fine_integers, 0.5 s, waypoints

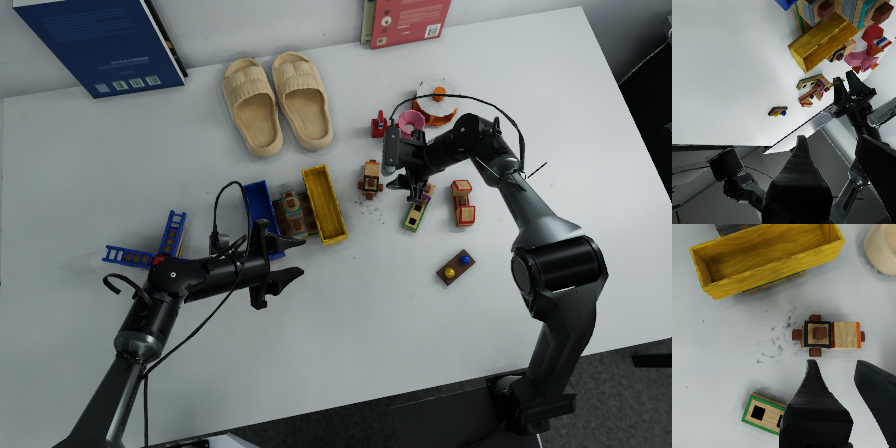R 452 -173 74, 17 47 -87, 96 -29 3, 36. L 301 42 180, 18 -78 -60, 80 -24 55, 47. Camera 118 13 930, 29 -6 -96, -19 -98 0
45155,-17339,7372,-22376,-16677,-6174,3610,30050,4205,18026,19351,11093,-3229,4671

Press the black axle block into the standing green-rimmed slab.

44666,-17531,6265,-22281,-16513,-5922,3556,30039,4183,18009,19351,11093,-3229,4734
